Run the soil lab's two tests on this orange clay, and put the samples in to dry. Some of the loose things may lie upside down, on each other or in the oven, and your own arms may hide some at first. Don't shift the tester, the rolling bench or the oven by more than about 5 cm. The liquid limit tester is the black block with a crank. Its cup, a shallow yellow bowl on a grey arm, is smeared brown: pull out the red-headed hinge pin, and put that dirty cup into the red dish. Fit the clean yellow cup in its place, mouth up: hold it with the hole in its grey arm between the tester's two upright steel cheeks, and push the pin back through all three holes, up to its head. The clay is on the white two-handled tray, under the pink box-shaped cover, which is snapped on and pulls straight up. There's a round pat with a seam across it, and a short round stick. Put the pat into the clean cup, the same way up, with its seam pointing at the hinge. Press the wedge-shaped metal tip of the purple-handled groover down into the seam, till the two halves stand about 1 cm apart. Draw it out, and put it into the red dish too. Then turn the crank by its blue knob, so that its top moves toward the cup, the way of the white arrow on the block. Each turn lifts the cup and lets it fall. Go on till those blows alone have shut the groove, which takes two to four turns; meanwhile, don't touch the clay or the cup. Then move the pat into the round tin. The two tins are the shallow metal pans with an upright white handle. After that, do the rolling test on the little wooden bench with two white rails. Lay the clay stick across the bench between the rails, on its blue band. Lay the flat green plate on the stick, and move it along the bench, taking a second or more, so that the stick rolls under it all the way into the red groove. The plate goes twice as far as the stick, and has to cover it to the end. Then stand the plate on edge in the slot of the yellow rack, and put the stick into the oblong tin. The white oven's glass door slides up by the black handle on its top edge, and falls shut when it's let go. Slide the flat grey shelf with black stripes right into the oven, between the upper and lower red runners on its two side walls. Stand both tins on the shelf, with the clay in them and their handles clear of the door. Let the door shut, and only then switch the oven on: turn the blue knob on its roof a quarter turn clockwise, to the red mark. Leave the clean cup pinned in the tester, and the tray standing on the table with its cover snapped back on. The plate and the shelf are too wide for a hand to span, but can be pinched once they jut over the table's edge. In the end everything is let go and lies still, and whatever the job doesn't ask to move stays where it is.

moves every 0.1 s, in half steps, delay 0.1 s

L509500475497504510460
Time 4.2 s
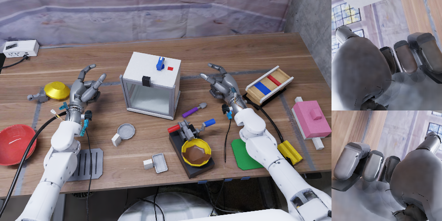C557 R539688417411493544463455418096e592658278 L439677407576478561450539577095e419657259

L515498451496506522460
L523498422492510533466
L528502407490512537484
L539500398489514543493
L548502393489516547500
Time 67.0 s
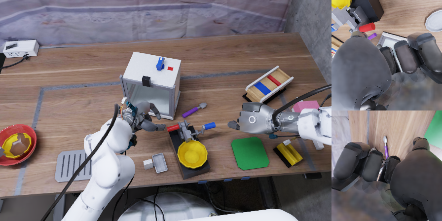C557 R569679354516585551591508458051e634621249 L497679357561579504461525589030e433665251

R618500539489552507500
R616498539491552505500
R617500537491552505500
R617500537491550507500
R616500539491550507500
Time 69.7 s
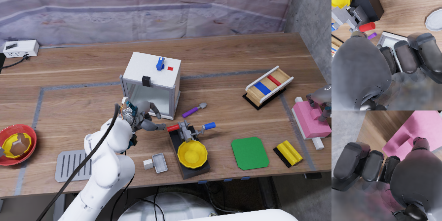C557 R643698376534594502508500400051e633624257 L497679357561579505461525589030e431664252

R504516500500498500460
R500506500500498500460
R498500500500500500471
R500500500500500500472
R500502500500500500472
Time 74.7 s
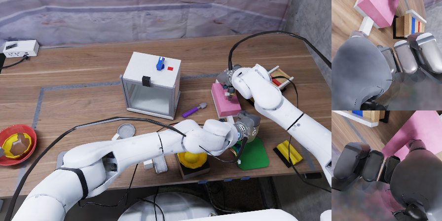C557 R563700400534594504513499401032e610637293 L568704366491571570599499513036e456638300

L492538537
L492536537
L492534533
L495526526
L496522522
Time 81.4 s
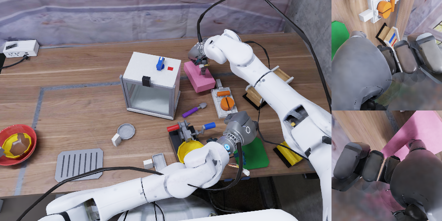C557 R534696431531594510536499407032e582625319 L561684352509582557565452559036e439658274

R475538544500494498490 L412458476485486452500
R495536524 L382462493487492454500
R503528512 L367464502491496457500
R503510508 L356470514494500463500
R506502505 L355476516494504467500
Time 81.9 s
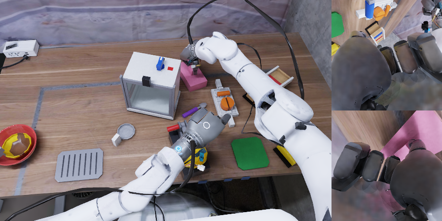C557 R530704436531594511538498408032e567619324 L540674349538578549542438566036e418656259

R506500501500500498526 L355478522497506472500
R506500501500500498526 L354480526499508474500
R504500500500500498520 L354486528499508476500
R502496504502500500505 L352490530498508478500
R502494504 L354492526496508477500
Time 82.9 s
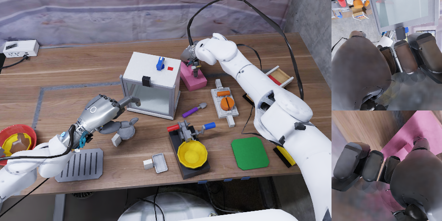C557 R531705436532594511538498408052e567619324 L474664356579550534514430570037e387627250

R502492504 L383524487471476487500
R500494504 L405538472465470492500
R499494506 L434544457464472496500
R499494506 L449544454466472500500
R499494506 L462536460472478501500
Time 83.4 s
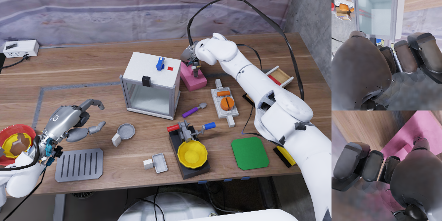C557 R531705435532594511538498408052e567619324 L449668354576550541488449585037e382614241

R499492506 L470536461472480499500
R499492506 L481532468478486498500
R499494506 L491524475486492498500e503496468
R499494506 L500518480494498499500e502504482
R502492504 L501510492
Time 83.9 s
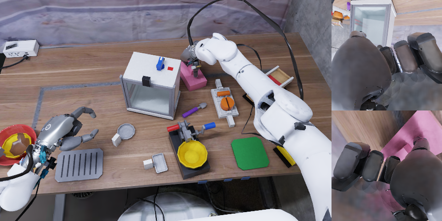C557 R531705436532594511538498408052e567619324 L444672349572556541479461590037e381608233

R502492504
R500494504
R499494506
R499494506
R499494506
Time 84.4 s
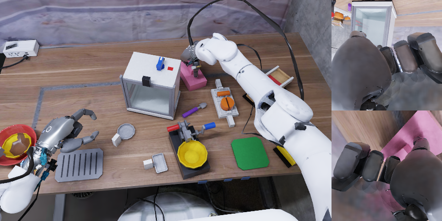C557 R531705436532594511538498408052e567619324 L444673349572556541478462590037e382609232

R500492504
R500492504
R499494506
R501494506
R501494506
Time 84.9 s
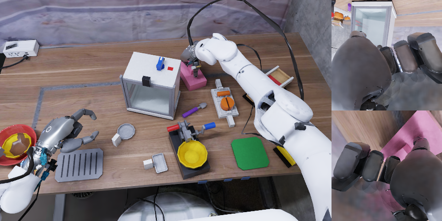C557 R531705436532594511538498408052e567619324 L444673349572556541478462590037e382609232

R499492506
R502492504
R492466501
R482440498
R482420482504492500512
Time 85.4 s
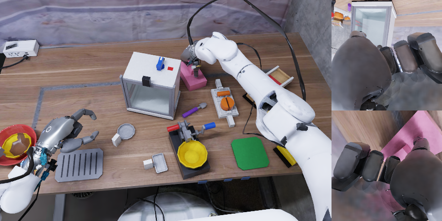C557 R530703435533594510538497408052e570620323 L444673349572556541478462590037e382609232

R492414465506484499512
R529444433508468497506
R554470407511456495500
R576490394509452493500
R570490391509450493500
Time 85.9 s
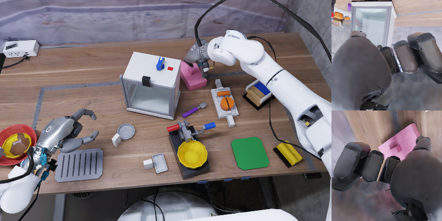C557 R538690416531592524563499422063e599622312 L444673349572556541478462590037e382609232

R570484393511452493500
R574486393511452493500
R569490401509454493500
R564490410509460493500
R551502439507470495500
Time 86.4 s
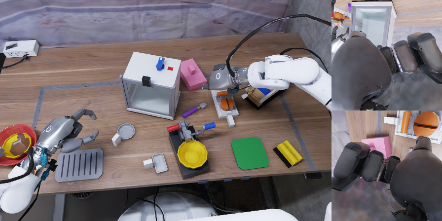C557 R553689393523588541587501451063e622616295 L444673349572556541478462590037e382609232

R542518464505478494500
R520514486502488496500
R507502495
R498494502
R498494504
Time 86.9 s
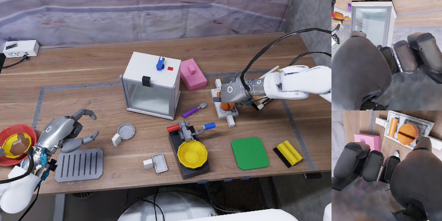C557 R560691386520587546593499463063e628611289 L444673349572556541478462590037e382609232

R498494504
R498494504
R498494504
R498494504
R498494504
R500494504
R500496502
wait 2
R505514509
R508530519
R512546523
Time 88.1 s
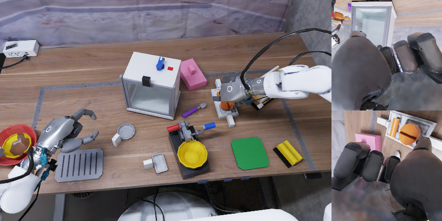C557 R561693388519586547593499463063e627613290 L444673349572556541478462590037e382609232

R513552528500498502500
R513552528
R515550526
R510540519
R508530517
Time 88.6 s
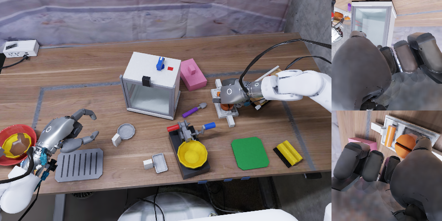C557 R563704393518587547593500464063e623617293 L444673349572556541478462590037e382609232

R505516511500500500460
R504506504500500500460
R502500502500500500460
R500500500500500500460
R500500500500500500460
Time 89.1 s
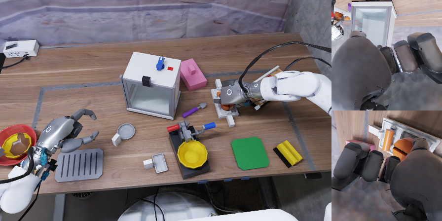C557 R564707395518587547593500464050e621619295 L444673349572556541478462590037e382609232

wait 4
R500476500
R502452500
R511424493
R522410484502498500490
R523406454502496498490
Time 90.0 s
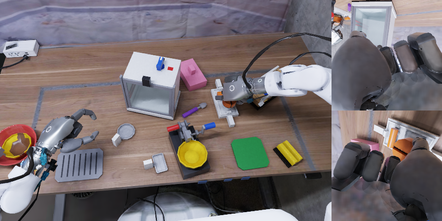C557 R565698393518587546594500465050e624614292 L444673349572556541478462590037e382609232

R520406432502496498490
R488428404502494498490
R462448391500494498490
R436464382498492500490e519482434
R432470386500492500490
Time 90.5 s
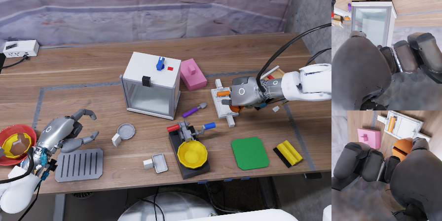C557 R563679373517587547595499468050e634600279 L444673349572556541478462590037e382609232

R426472381500494500490e509518435
R414468364500494500490e509544435
R399472354500492500490e504564442
R397476358500492500490e501566454
R397502392500492502490
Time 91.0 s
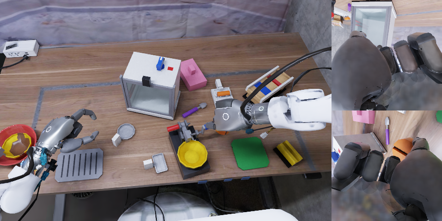C557 R545674347515587548596498472050e635608268 L444673349572556541478462590037e382609232

R401524429500494502490
R420554463498492500490e469576541
R434570495500492500490e452618535
R455568509
R477562504
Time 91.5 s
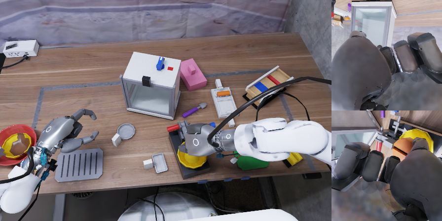C557 R526683336512586549597499477050e630623272 L444673349572556541478462590037e382609232

R494536499
R498514496
R498502496
hold
R498516496
R499530494498502502490
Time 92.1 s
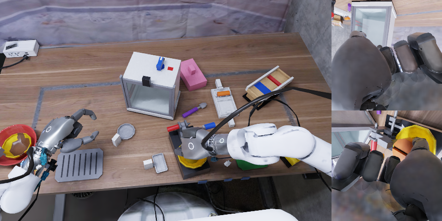C557 R524690337512586549597499478050e627629272 L444673349572556541478462590037e382609232

R499536492
R501536494
R500530496
R500526496
R500514496500502500514
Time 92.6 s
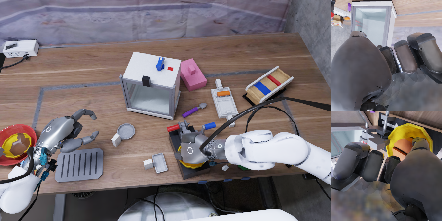C557 R524697336512587549597500477050e627631270 L444673349572556541478462590037e382609232

R500506498500502500512
R500504496498502500512
R500504496
hold
hold
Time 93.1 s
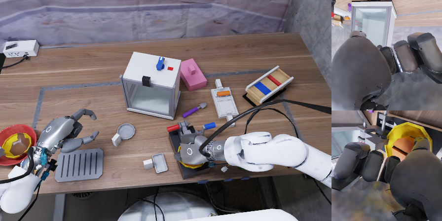C557 R523698336512587548597500476054e626632269 L444673349572556541478462590037e382609232

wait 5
R498476486
R493450471
R491420487498504504474
R495406508493510505474
R507410567489524511489
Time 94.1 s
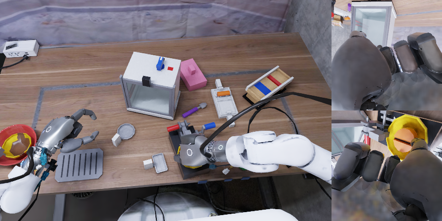C557 R523688331513589544596500473036e627629271 L444673349572556541478462590037e382609232

R512420608482534516500
R521450637478542518500
R519472639478540520500
R520504633476540519500
R520518631476540519500
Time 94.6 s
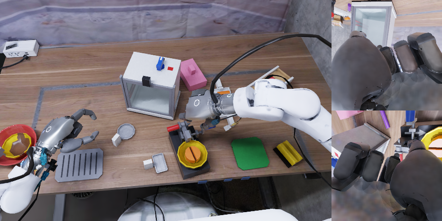C557 R526677357509597522583505445029e622631282 L444673349572556541478462590037e382609232

R519544623474540519500
R517560619476538518500
R513572602478532516500
R512574590480528514500
R503568561487520509500
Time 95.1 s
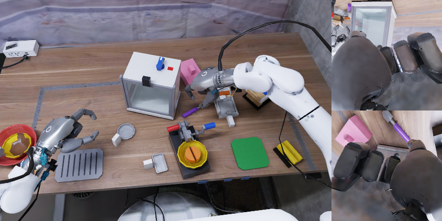C557 R531692386496600498559501419029e609637294 L444673349572556541478462590037e382609232

R496560538491514505500
R492532517496506504500
R497508508
R499492506
R497492506
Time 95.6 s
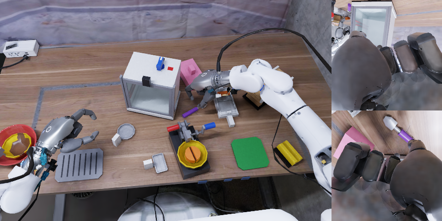C557 R530701390494600494554498416029e604639297 L444673349572556541478462590037e382609232

R497492506
R497492506
R500494504
R500494504
R500494504
R500494504
R500496502
hold
R500496502
R500496502
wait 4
R492514497
R485530492
R476548483500502500500
R474560477
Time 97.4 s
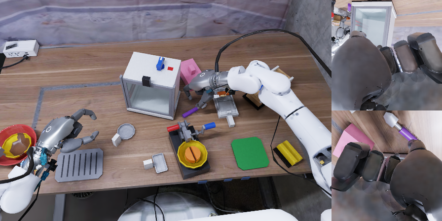C557 R528703391493600496554500416029e603640297 L444673349572556541478462590037e382609232

R475558475
R474552479498502500500
R482544484
R484538484
R493522491498500500470
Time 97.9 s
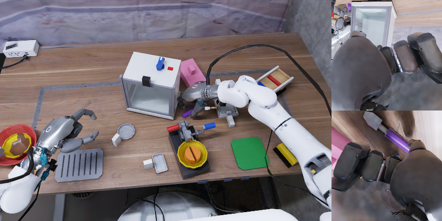C557 R523714387493600496553500415029e600644294 L444673349572556541478462590037e382609232

R499512494498500500470
R500504498498500500491
R500504498500502500491
R500504498500500500491
R500504496
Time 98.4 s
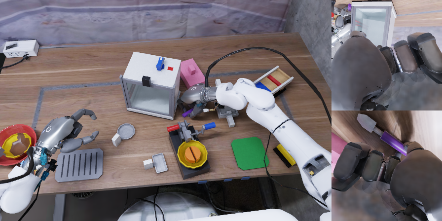C557 R522716386493600495553500415012e599645294 L444673349572556541478462590037e382609232

R502504498
R502504498
R502504498
R502504498
R502504498
R502504498
R502504498
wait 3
R502478498
R502454498
R509420491497502512491
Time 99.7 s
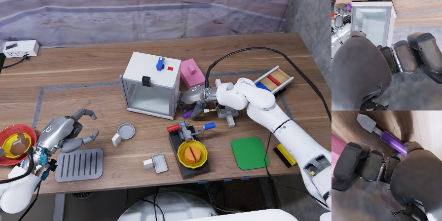C557 R523714385494600494553498415012e601644293 L444673349572556541478462590037e382609232

R516400484491504523491
R537392470486504533491
R545386457484504540491
R550392451481506544491
R544400448479506544491
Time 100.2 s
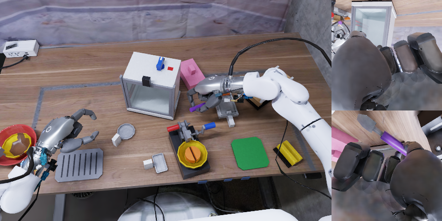C557 R529690377468593482551501414012e611641286 L444673349572556541478462590037e382609232

R534416445479506546491
R526424445479506546491
R518438442477506546491
R512444441477504546491
R505454440477504546491
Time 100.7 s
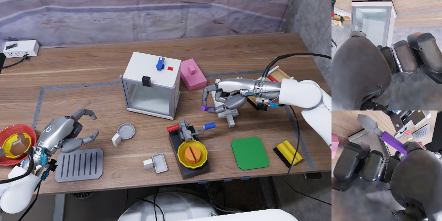C557 R534669362433567468546503411012e619640274 L444673349572556541478462590037e382609232

R498460441477506546491e506514442
R489470438477506546491e498520441
R481476436477504546491
R469488434477504548491
R463496436479504548491
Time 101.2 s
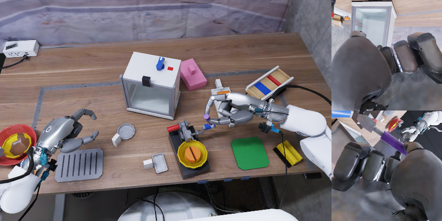C557 R532660348412527462540503409012e618646260 L444673349572556541478462590037e382609232

R458508441479504542491
R461514448480504538491
R475528467487504527491
R484544480492502515491
R494528495497502506491
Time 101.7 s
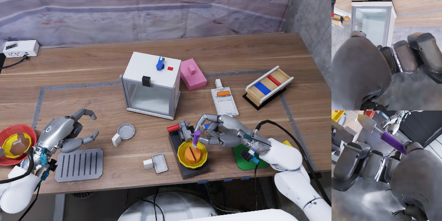C557 R524665335407493463537500407012e608655250 L444673349572556541478462590037e382609232

R498504504
R501492506
R502492504
R500494504
R500494504
R502494504
R502492502
R500492502
R500492502
R500494504
R500494504
R500494502
R502494502
R502494504
R500494504
R500494502
R500492502
R500492504
R500492504
R500494502
R500494502
R500494504
R500494504
R500492504
R501500506498500500491
R503510508494500497491
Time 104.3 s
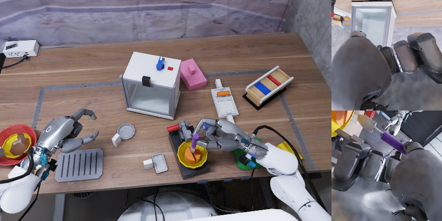C557 R524668335407491463537500407012e605657250 L444673349572556541478462590037e382609232

R503518506
R503520506
R500522504
R500520504
R500518504
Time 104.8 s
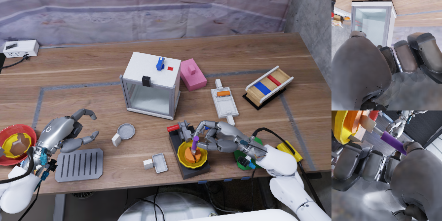C557 R524673336407492464537497407012e604658251 L444673349572556541478462590037e382609232

R500514504
R500504504
R500496504
R500494504
R498494504
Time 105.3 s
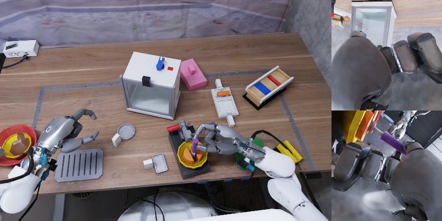C557 R524677336407492464537496407012e603659252 L444673349572556541478462590037e382611231

R498492504
R500492504
R500494504
R500494504
R500494504
R500492502
R500492502
R500492502
R500494504
R500494504
R500494502
R500494502
R500494504
R500494504
R500494502
R500494502
R500494504
R500494504
R500494502
R500494502
R500494504
R500480502 L504502496499500494500
R500464502 L511506495497500488500
R498442500 L515510496496500481500e522572464
R496430498502502498491 L516510498496500477500e528584461
R456450479507502491491 L514506500497498474500
R420478461512500483491 L514506500497498474500
